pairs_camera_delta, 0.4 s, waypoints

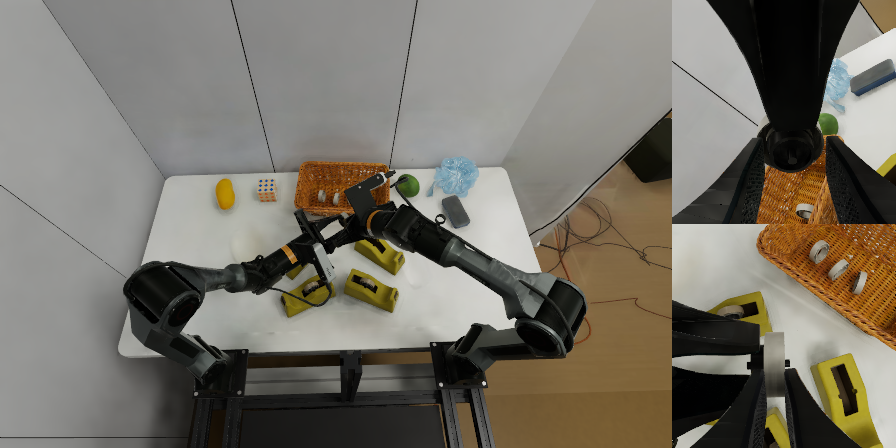R 34 -6 830, -39 -5 92, 80 -52 31, 10. L 6 3 848, 79 -51 33, 44 86 27, 34. Camera 974, -2 -52 -86

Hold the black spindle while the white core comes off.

R: position x=+1 y=+0 z=+0 rotation rx=-0.1 ry=+0.2 rz=+0.0 grip=-10 | L: position x=+0 y=-1 z=+0 rotation rx=-0.1 ry=+0.0 rz=-0.1 grip=-34
